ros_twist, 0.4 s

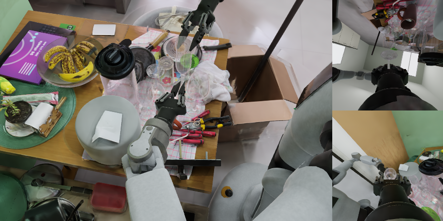R 445 -23 414, 1 91 -41, 82 -24 -51, 57. L 413 43 328, 18 -97 -17, 96 21 -20, 12. Camera 178 520 1040, 27 -44 -85, -86 -52 0

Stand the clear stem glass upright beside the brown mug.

right_twist: {linear: {x: 0.000, y: 0.000, z: 0.000}, angular: {x: 0.00, y: 0.00, z: 0.00}}
right_gripper: {position: 0.040}
left_twist: {linear: {x: -0.002, y: -0.001, z: 0.000}, angular: {x: 0.00, y: 0.00, z: -0.01}}
left_gripper: {position: 0.036}
